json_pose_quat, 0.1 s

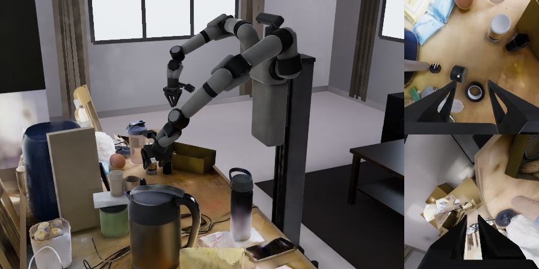R 306 -384 212, 0 1 -100, 66 75 1, 21. L 532 77 108, 20 -42 -89, -97 -23 -11, 65. Camera 913 1703 845, -32 -88 -34, -94 34 0
{"right": {"position": [0.306, -0.384, 0.212], "rotation": [0.000, 0.352, 0.936, 0.005], "gripper": 0.021}, "left": {"position": [0.532, 0.077, 0.108], "rotation": [0.103, 0.755, -0.611, 0.214], "gripper": 0.065}}

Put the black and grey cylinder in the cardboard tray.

{"right": {"position": [0.305, -0.384, 0.212], "rotation": [-0.001, 0.352, 0.936, 0.005]}, "left": {"position": [0.548, 0.085, 0.107], "rotation": [0.103, 0.746, -0.617, 0.229]}}
